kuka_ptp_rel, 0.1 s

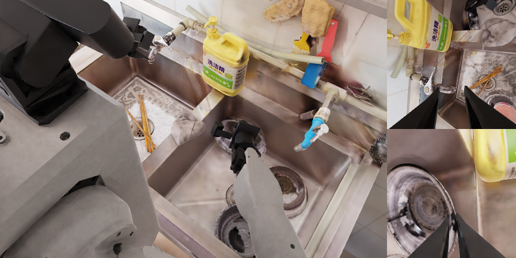R joints -20 -39 55 99 34 -21 9, 596 -45 200, 79 45 -41, 47 -2 88, 12. L joints 52 84 -61 -133 21 41 32, 481 242 448, 55 -30 -78, -84 -14 -53, 38. Camera 17 -264 1041, 45 33 -83, 60 -80 0

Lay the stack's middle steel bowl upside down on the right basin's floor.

R: PTP_REL {A1 0.12, A2 -0.11, A3 0.01, A4 0.29, A5 -0.07, A6 -0.15, A7 0.15}
R: GRIP(11.2)
L: GRIP(40.1)
